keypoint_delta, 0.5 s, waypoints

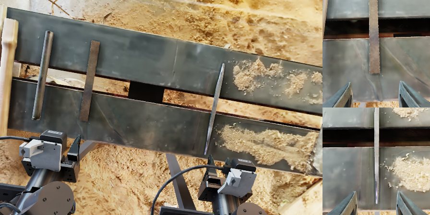R 170 507 -176, 11 78 61, 98 0 -17, 41. L -196 509 -113, 10 77 63, 98 2 -18, 49. Camera 637, 5 100 -8, 100 -5 0

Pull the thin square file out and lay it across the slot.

done
